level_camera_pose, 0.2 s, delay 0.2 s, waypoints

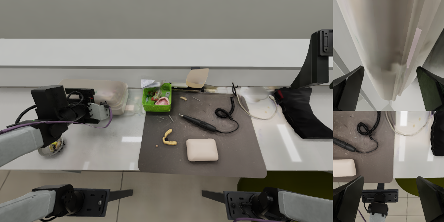R 357 248 215, 2 88 48, 100 -1 -2, 87. L -357 468 311, 1 63 78, -3 78 -63, 87. Camera 558, -1 87 49, 100 1 0
R589562304502588548600499498087 L411617328501563578497578437087

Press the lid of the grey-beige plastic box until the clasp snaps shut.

L412626326500562579499579438087
